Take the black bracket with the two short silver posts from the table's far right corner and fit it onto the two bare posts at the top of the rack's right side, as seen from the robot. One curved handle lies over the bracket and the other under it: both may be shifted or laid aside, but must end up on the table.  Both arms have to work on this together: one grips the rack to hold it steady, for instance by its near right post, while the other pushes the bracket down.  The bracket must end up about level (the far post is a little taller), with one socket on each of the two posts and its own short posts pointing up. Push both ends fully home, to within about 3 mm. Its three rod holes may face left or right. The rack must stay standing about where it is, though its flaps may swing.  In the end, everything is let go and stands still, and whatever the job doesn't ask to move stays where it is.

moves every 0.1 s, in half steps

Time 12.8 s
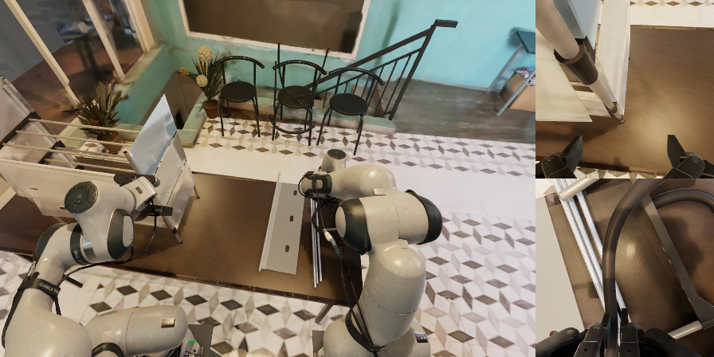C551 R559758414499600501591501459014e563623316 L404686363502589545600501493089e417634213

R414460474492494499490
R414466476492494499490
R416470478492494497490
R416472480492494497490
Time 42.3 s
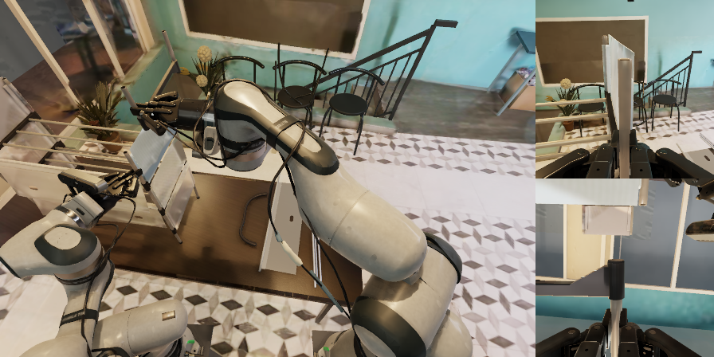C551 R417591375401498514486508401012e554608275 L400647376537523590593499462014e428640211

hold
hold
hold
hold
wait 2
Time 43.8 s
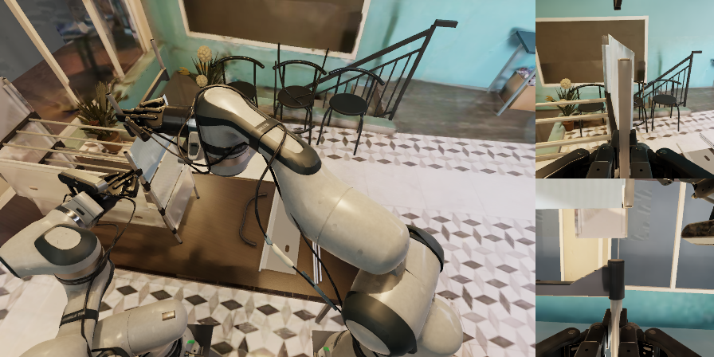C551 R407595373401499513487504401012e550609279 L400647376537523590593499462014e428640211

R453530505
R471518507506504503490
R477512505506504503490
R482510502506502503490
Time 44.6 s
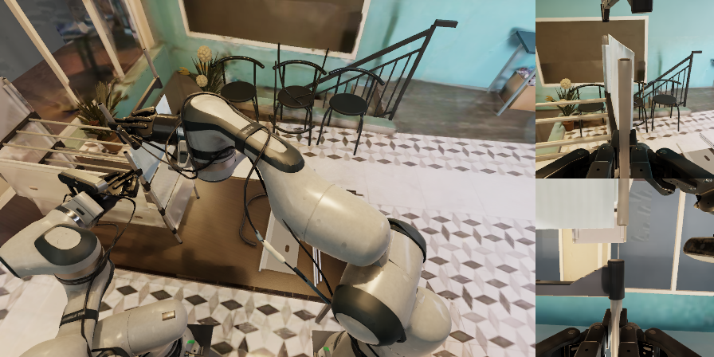C551 R401601373401499514486504401012e546610283 L400647376537523590593499462014e428640211

R484514500506502501490
R488508503506502501490
R492504503506502501490
R494500503506502501490
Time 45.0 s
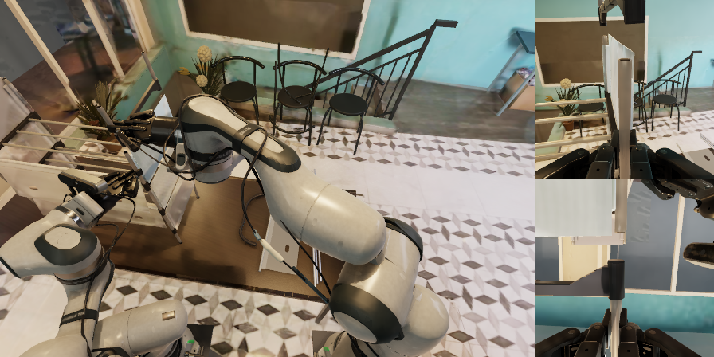C551 R399602373401499514486504401012e546611283 L400647376537523590593499462014e428640211

R496498502506502501490
R496498502506502501490
R496498502506502501490
R498500502506502501490
R498500502506502501490
R498500502506502501490
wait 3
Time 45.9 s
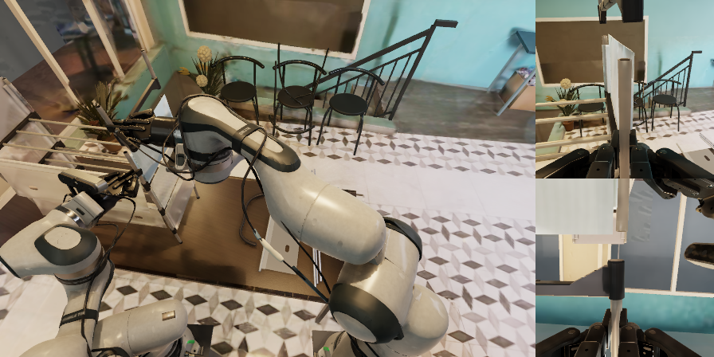C551 R399602373401499514486506401012e545611283 L400647376537523590593499462014e428640211

hold
hold
hold
hold
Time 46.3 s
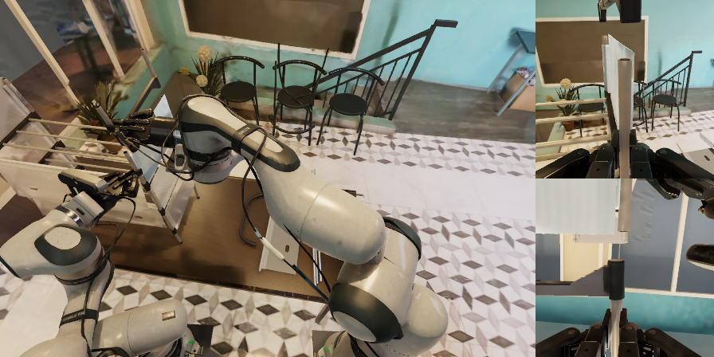C551 R399602373401499515485507401012e545611283 L400647376537523590593499462014e428640211

hold
hold
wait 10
R498508498500502502490
R494514497
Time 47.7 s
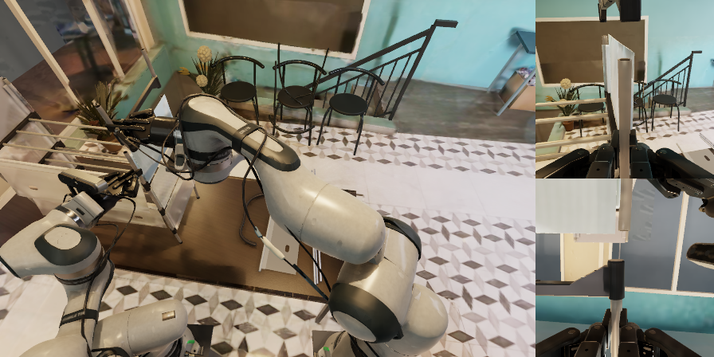C551 R399602373401498515485506401012e545611284 L400647376537523590593499462014e428640211

R496514498
R494520495
R496522496502504500490
R498520496
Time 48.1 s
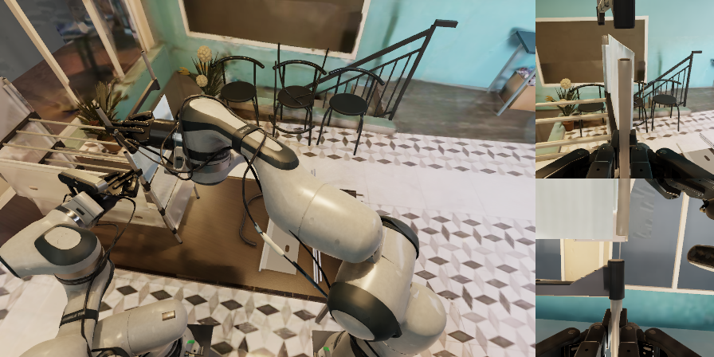C551 R398603373401496515485506401012e545611284 L400647376537523590593499462014e428640211

R499522494
R497524494502504500490
R499522494
R501518494
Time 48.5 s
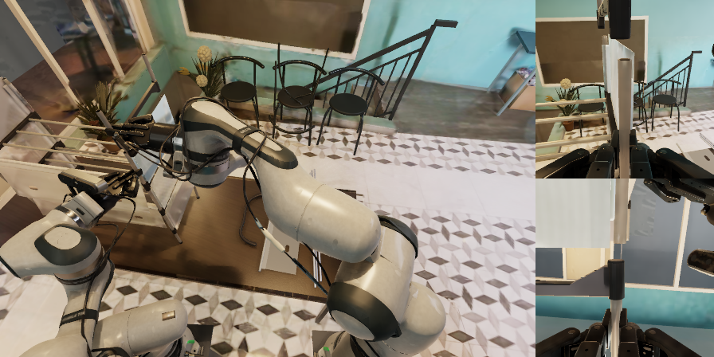C551 R397605373401494516484506402012e544611284 L400647376537523590593499462014e428640211

R501514494
R503510494
R503510494
R503510494
R502510496
R502510496
R502510496
R502510496
R502510496
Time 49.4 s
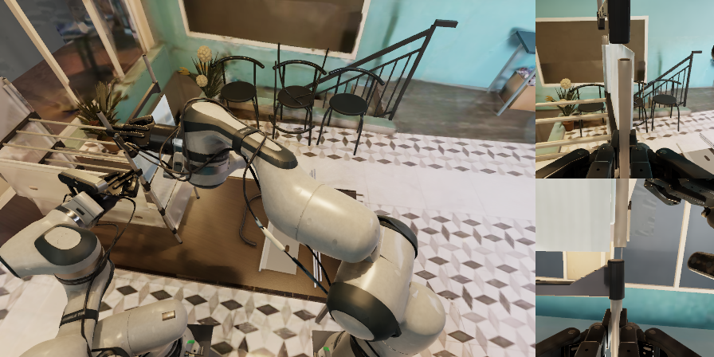C551 R397606373402495516483506402012e544611284 L400647376537523590593499462014e428640211

R503508494
R503506494
R503502494
R504500496
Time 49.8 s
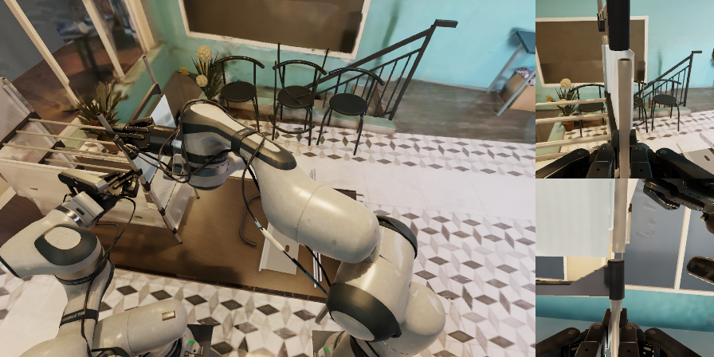C551 R397607372402495517483507402012e544611284 L400647376537523590593499462014e428640211

R504498496
R504498496
R504498496
R504498496
R504498496
R504498496
R506498497
R506498499
R506496499
R506498499
R506498499
R506500499
R506500501
R504500500
R504500500
R504500500
R504500500
R504500500
R504500500
R504498500
R504498500
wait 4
R500504500
R498508500
R498512500498500500490
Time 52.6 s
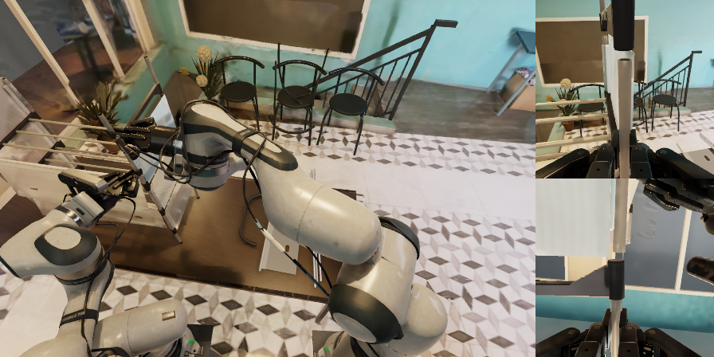C551 R397607373402496517482507402012e545611283 L400647376537523590593499462014e428640211

R498512500
R498508500
R498504500
hold
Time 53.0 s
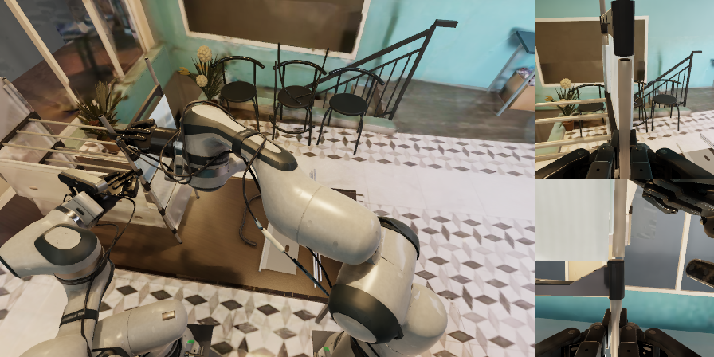C551 R397608373402496518482506402012e545611283 L400647376537523590593499462014e428640211

hold
hold
hold
hold
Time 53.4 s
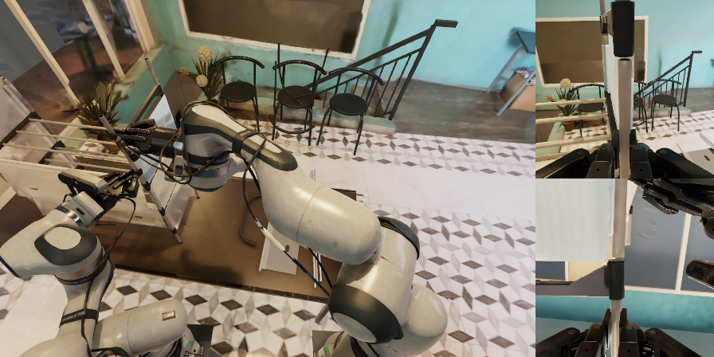C551 R397608372402496518482506402012e545611283 L400647376537523590593499462014e428640211

hold
hold
hold
hold
hold
hold
R500502498
hold
R500504498
R500504496498498500490
R500504496
R500502496
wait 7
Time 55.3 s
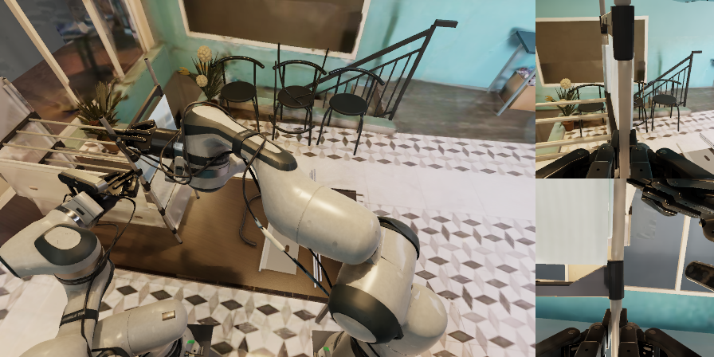C551 R397609372402496517482506402012e545611283 L400647376537523590593499462014e428640211

hold
hold
R500496496
R500494496
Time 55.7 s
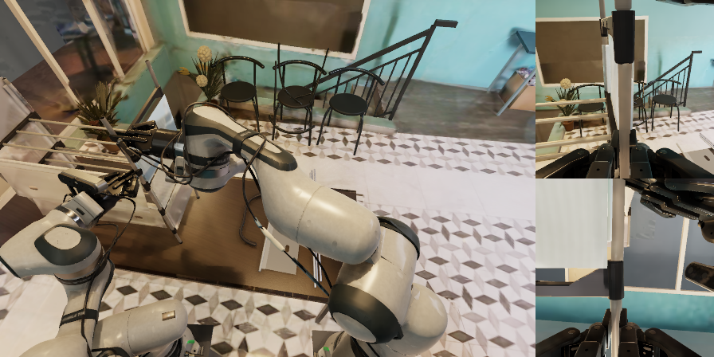C551 R397610373402496517483505402012e545611283 L400647376537523590593499462014e428640211

R500494496
R500494496
R498502496
R498510498
R500516498
R498522500500500500490
R498524500
R498524500
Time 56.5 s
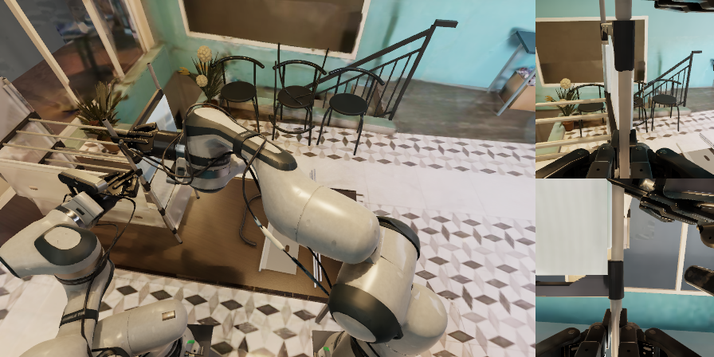C551 R398611373402497517483503402013e545611284 L400647376537523590593499462014e428640211

R498524500
R498524500
R496518500
R496514500
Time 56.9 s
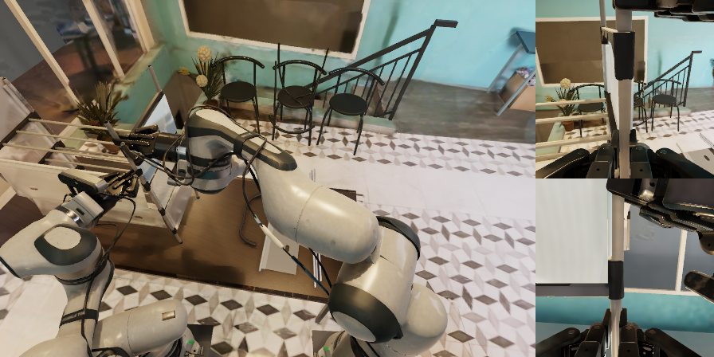C551 R398613373402497517483504402013e545611284 L400647376537523590593499462014e428640211

R498512500
R498512500
R498510500
R498510500
R498510500
R498510500
R498510500
R498508500
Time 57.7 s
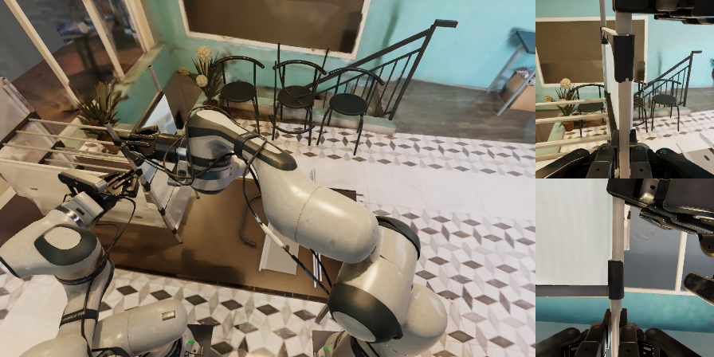C551 R398614373402496517483504402013e545611284 L400647376537523590593499462014e428640211

R498508500
R498508500
R498508500
R498508500
R498508500
R498508500
R498508500
R498508500
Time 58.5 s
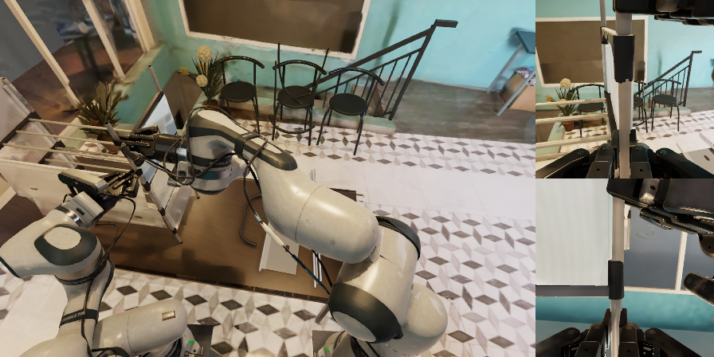C551 R398614373402496517483504402013e545611284 L400647376537523590593499462014e428639211

R498508500
R498506500498500500533 L500502500500498500532
R498504500498500500533 L500502500500498500532
R498502500498500500532 L500502500500498500531
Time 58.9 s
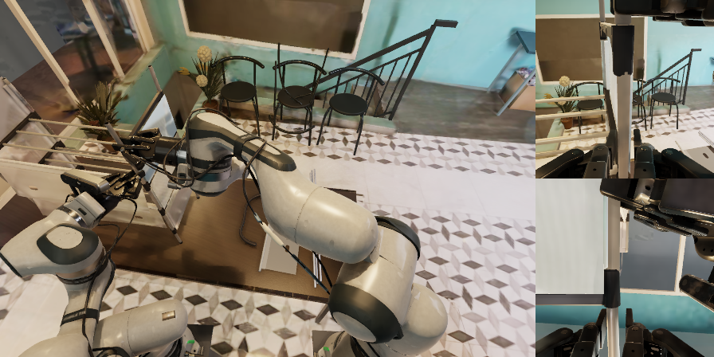C551 R397617372401497516483504401028e545611283 L400649377537525589592499462027e428639211

R501484506500502502522 L496486498502498500523
R536472506502502504512 L484466468506498501514
R560474505 L474456445508498501505
R578474501 L468452428508498501500
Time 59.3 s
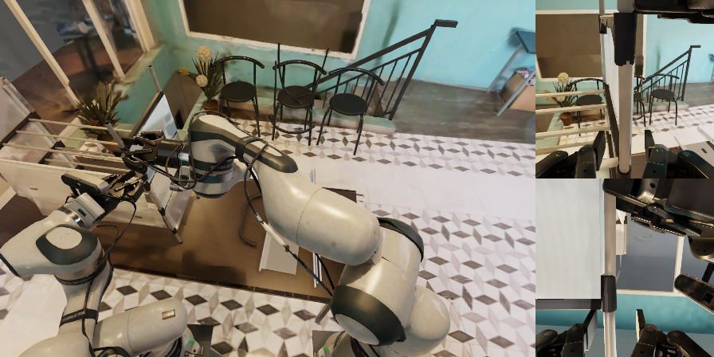C551 R399617371401497516484503401046e546610282 L399650375538526589592499461046e430639212

R568474500 L473454435508496499500e552566470
R565474497 L481456435506496499500e550566472
R557472496 L487464442506496499500
R553470496 L486470444
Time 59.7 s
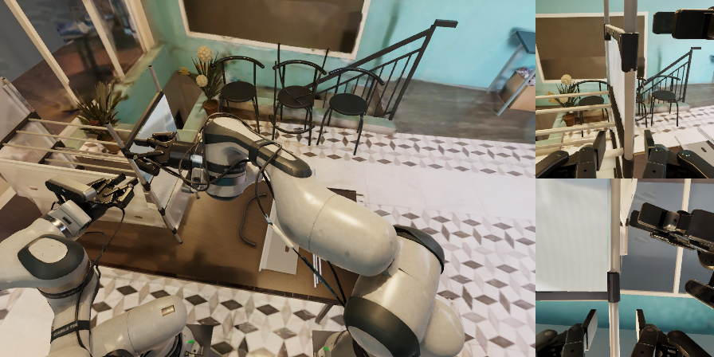C551 R407618370401498516483504401046e551609277 L395647368537525590593499462045e436644210

R548468500 L488472448
R544468501 L491476453
R540466503 L495476457
R536466502 L495478459
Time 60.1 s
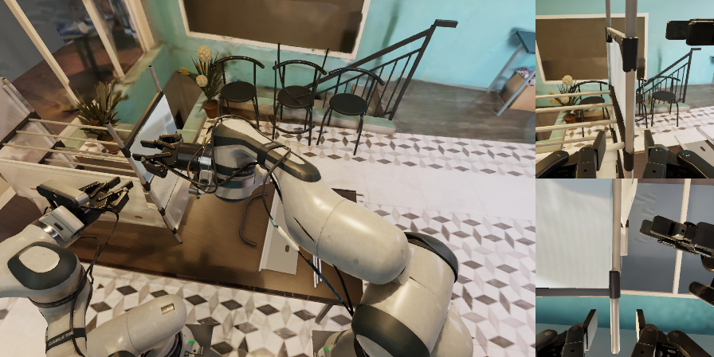C551 R411619369401498517483505402046e554608274 L394646364537524590593499462045e439647209

R534464504 L494478461e526540487
R534464504 L494478461e527538489
R528462505 L494480465
R521462506 L495480471
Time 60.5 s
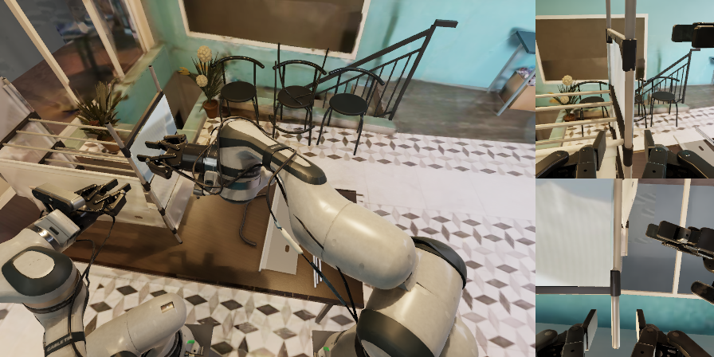C551 R414619368401498517483505402046e555607272 L393645362537524590593499462045e442649210

R515462506 L499480476
R513462508 L501480478
R511462509 L501482478
R511460509499502506500 L500482480
R511460509499502506500 L500482480
R511460509499502506500 L500482480
R511460509499502506500 L500482480
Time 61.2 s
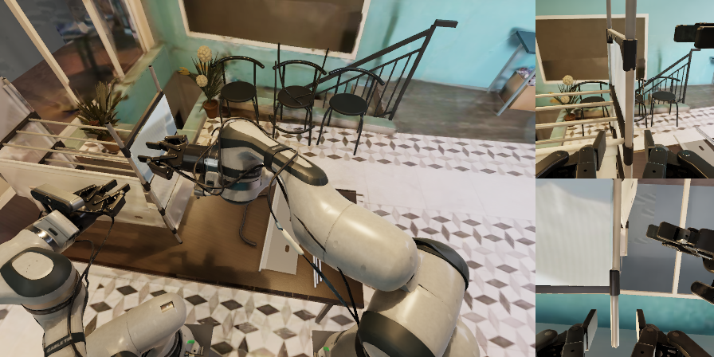C551 R415619368401498517483505402046e556607271 L393645362537524590593499462045e443649210

R511460509499502506500 L500482480
R509464509 L502482482
R503472506 L504486486
R498484504 L505492493
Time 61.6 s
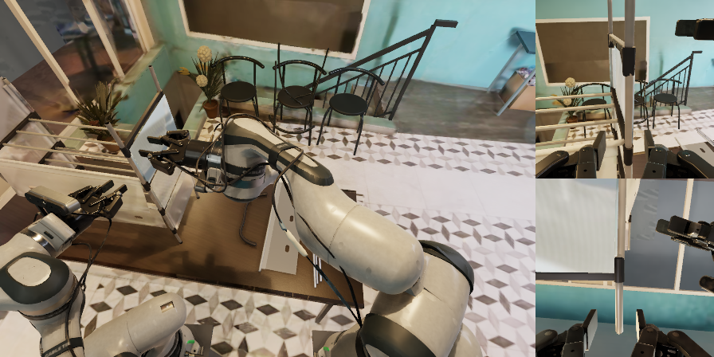C551 R417615369402496518482505402046e556607270 L393643359536523591593500463045e444652208

R494494503 L504500498
R494502501 L504502502
R494504503 L502504504
R494504503 L500502504
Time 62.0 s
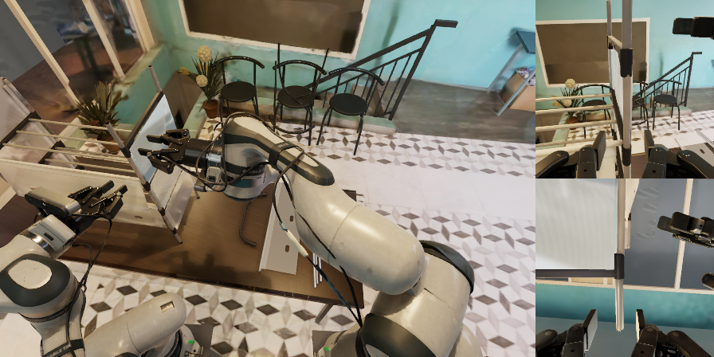C551 R417614369402495518482504402046e556607270 L393642359536522591593500463045e444653208

R494504503 L500502504
R494504503 L500502504
R494504503 L500502504
R494504503 L500502504
R494504503 L500502504
R496504504 L500502504
R496504504 L500502504
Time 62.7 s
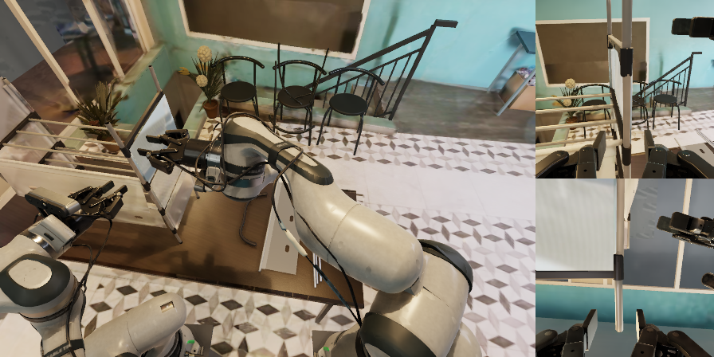C551 R416614369402495517482504402046e556607270 L393643359536522591593500463045e444653208

R498502504
hold
hold
hold
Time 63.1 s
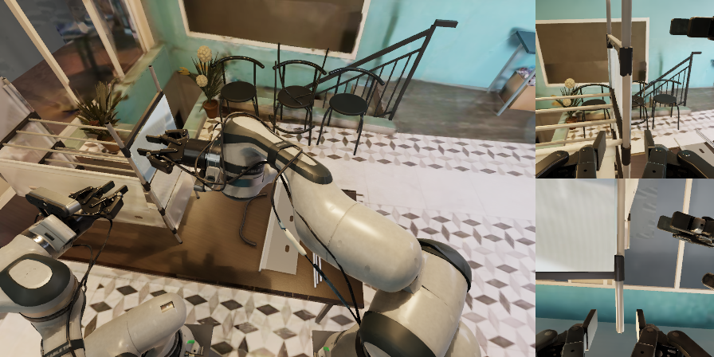C551 R416614369402495517482504402046e556607271 L393643359536522591593500463045e444653207

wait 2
L498498502
L498496502
L498496502
L498496500
L498496500
L498496500
L498496500
L498496500
L498496500
L498496500
L498496500
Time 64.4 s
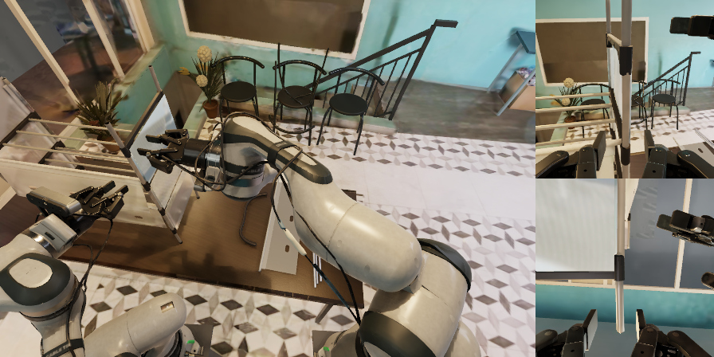C551 R416614369402495517482504402046e556607271 L393643359536523590593499463045e443653208

L498496502
hold
hold
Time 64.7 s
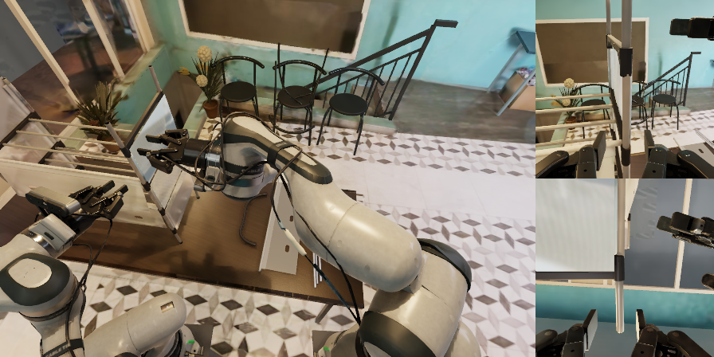C551 R416614369402495517482504402046e556607271 L393643359536522590593499463045e443653208

done
